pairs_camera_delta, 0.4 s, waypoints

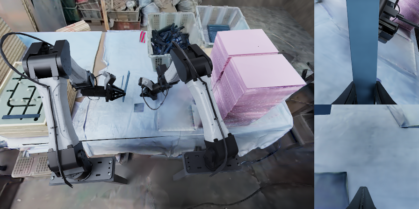R -89 -55 859, -82 32 47, -1 -83 55, 0. L -186 -63 784, 90 3 43, 34 56 -76, 21. Camera 768, 4 -51 -86

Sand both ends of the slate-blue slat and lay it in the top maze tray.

R: position x=-13 y=+14 z=+5 rotation rx=+1.9 ry=-8.4 rz=-2.3 | L: position x=-2 y=-13 z=-3 rotation rx=+13.0 ry=+6.0 rz=-1.0 grip=-21
